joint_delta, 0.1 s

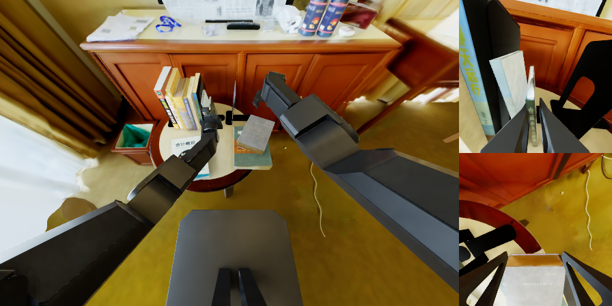R joints -54 4 38 -43 -32 -46 77, 734 -166 109, 20 -10 -97, -41 -91 1, 89. L joints 28 -5 -39 56 38 25 19, 729 109 92, 100 -1 -1, 0 -99 15, 14. Torso joints 175. Base. Camera 218 28 565, 49 -1 -87, 0 -100 1

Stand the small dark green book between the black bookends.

R500495487538488517458501 L497498500505499502498507 B500500500
